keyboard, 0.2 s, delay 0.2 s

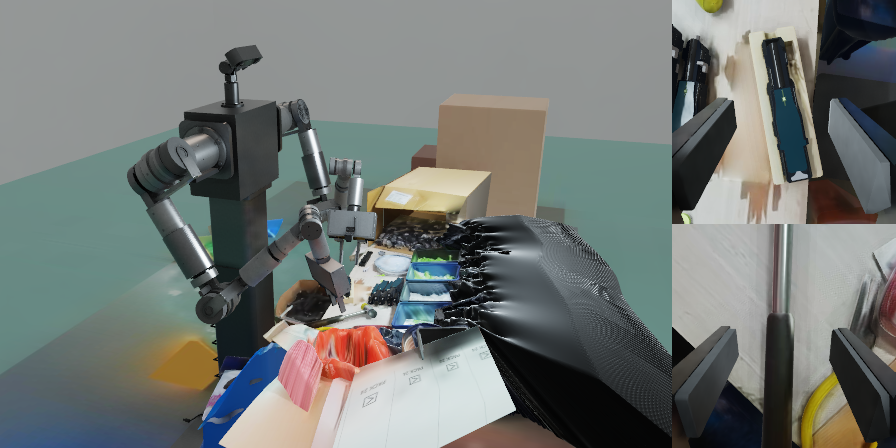R 6 830 1597, 26 96 13, 49 -1 -87, 43. L 40 783 1809, -10 88 -47, -98 0 21, 42. Camera 889, 0 34 94, 100 0 0

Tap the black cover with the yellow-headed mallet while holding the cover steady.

esc
